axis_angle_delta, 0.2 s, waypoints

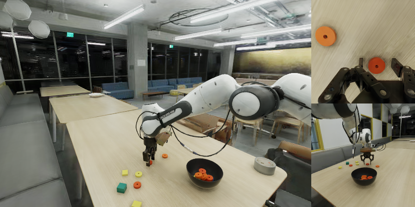R 757 59 14, -3 -1 -100, -38 93 0, 59. Camera 200 578 550, 69 -69 -24, -71 -71 1

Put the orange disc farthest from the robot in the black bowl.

position: 0.6 0.0 0.2; rotation: 0.15 -0.99 0.03 1.5; gripper: 1.9
